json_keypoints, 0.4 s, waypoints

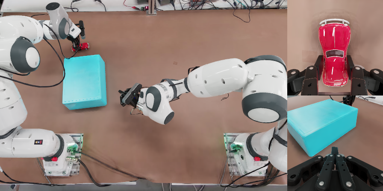R 293 183 117, 53 70 -47, 79 -61 -1, 1. L 672 507 22, 0 0 -100, -98 -22 0, 40. Camera -49 35 1036, 33 2 -94, 0 -100 -2
{"right": {"points": [228.8, 98.3, 173.4, 284.9, 188.9, 117.2, 301.2, 176.3, 117.1]}, "left": {"points": [672.0, 506.9, 141.7, 642.4, 500.1, 21.7, 701.3, 513.4, 21.6]}}

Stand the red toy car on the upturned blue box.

{"right": {"points": [228.8, 98.9, 174.0, 285.5, 189.0, 117.8, 301.3, 176.8, 117.7]}, "left": {"points": [670.3, 508.1, 210.3, 660.8, 504.1, 90.3, 680.4, 508.5, 90.3]}}
